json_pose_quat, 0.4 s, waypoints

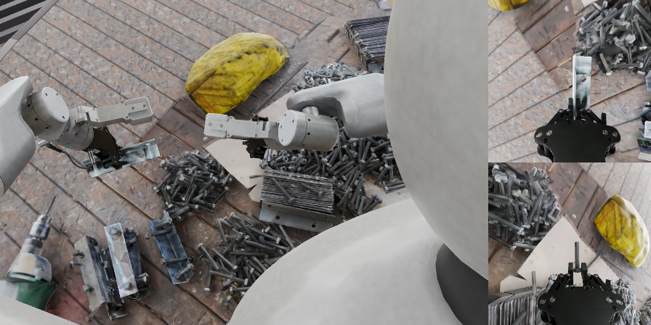R 498 -8 93, 62 19 -76, 76 -39 52, 13. L 547 267 103, 28 -33 -90, -96 -5 -28, 3. Camera -12 181 811, 52 -18 -83, -33 -94 0
{"right": {"position": [0.498, -0.008, 0.093], "rotation": [0.110, 0.767, 0.542, 0.327], "gripper": 0.013}, "left": {"position": [0.547, 0.267, 0.103], "rotation": [0.019, 0.688, -0.691, 0.221], "gripper": 0.003}}

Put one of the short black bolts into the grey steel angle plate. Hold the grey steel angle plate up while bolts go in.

{"right": {"position": [0.491, 0.007, 0.126], "rotation": [0.140, 0.620, 0.689, 0.348], "gripper": 0.000}, "left": {"position": [0.531, 0.217, 0.130], "rotation": [0.010, 0.509, -0.830, 0.226], "gripper": 0.000}}
